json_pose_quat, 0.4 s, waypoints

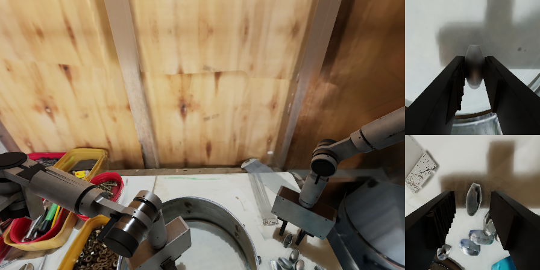R 576 -269 37, 1 0 -100, -58 -81 -1, 40. L 473 103 44, 0 0 -100, -62 78 -1, 22. Base. Camera 253 2 638, 83 1 -56, 0 -100 -1
{"right": {"position": [0.576, -0.269, 0.037], "rotation": [0.001, -0.952, 0.305, -0.004], "gripper": 0.040}, "left": {"position": [0.473, 0.103, 0.044], "rotation": [0.001, -0.328, 0.945, -0.002], "gripper": 0.022}, "base": [0.000, 0.000, 0.000]}

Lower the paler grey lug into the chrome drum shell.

{"right": {"position": [0.580, -0.270, 0.019], "gripper": 0.032}, "left": {"position": [0.474, 0.103, 0.030], "rotation": [-0.001, -0.330, 0.944, 0.003], "gripper": 0.000}}
